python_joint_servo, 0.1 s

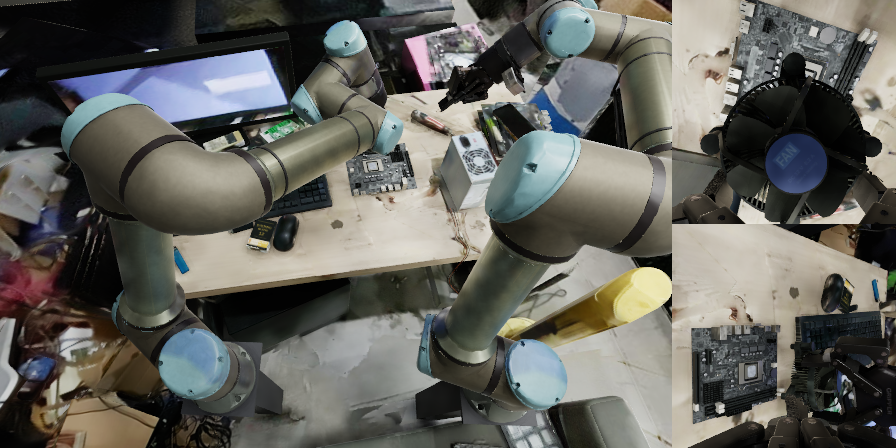R joints 73 -73 81 -76 -54 -34, 586 -188 276, -12 66 -74, -13 73 67, 0. L joints 52 -68 92 -134 -102 23, 593 -59 180, 13 -36 -93, 89 46 -5, 86. Camera -109 43 967, 47 2 -88, 3 -100 0
right.servo_j([1.267, -1.277, 1.416, -1.331, -0.940, -0.591])
right.gripper.move(0.000)
left.servo_j([0.907, -1.192, 1.612, -2.334, -1.784, 0.396])
left.gripper.move(0.086)

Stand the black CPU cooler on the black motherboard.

left.servo_j([0.877, -1.082, 1.423, -2.051, -1.656, 0.095])
left.gripper.move(0.045)
